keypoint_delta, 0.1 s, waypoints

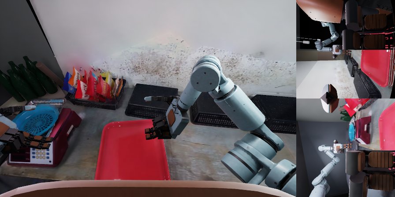R -6 431 346, -98 -21 8, 22 -84 49, 143, tips -78 -43 124, -124 -202 94, -100 -216 88, -14 -81 61, 5 -92 52. L -411 429 302, 95 -23 23, 30 86 -40, 142, tips -81 48 120, -116 207 90, -90 219 86, -12 82 61, 8 91 52. Base. Camera 806, 0 70 71, 100 0 0

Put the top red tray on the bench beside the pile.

R501500499498504500501496503t500500500m500501501r500500500l500500500 L500501500501502499497494502t500501500i501499501m501499501r500500500l500500501 B501481500
